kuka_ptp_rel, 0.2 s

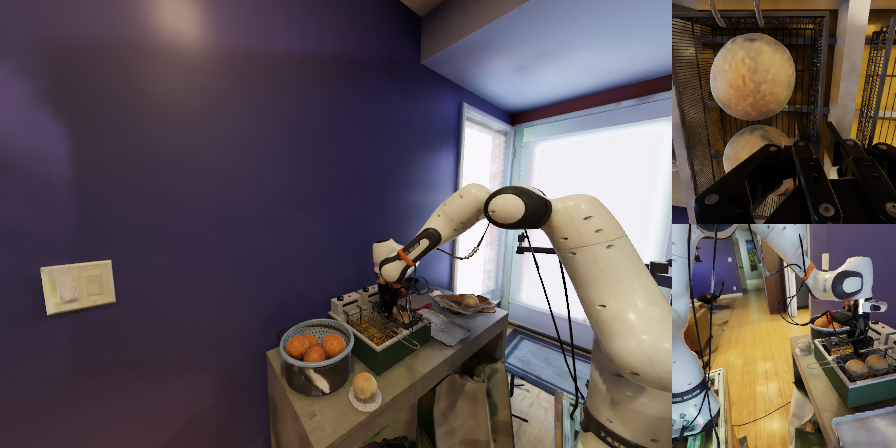R joints -3 25 -3 -110 -11 135 13, 618 -84 122, -2 -15 -99, 16 98 -15, 19. Camera 135 714 637, 70 -70 -12, -71 -71 -1

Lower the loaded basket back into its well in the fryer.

PTP_REL {A1 -0.06, A2 -2.24, A3 0.25, A4 0.70, A5 0.28, A6 -2.88, A7 -0.50}
GRIP(19.9)
